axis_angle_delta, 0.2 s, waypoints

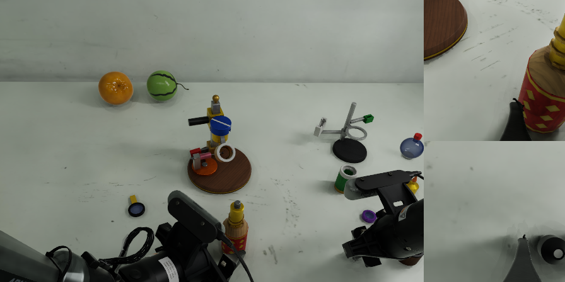R 323 -232 19, 34 9 -94, 25 -97 0, 42. L 315 0 38, 61 -61 -51, -70 -71 0, 52. Camera 18 28 527, 74 -2 -67, -1 -100 1

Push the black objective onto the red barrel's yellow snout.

right position: -0.1 0.2 -0.7; rotation: -0.35 0.82 0.46 1.0; gripper: 4.1
left position: -0.5 0.7 0.8; rotation: -0.57 -0.82 0.03 0.9; gripper: 5.1
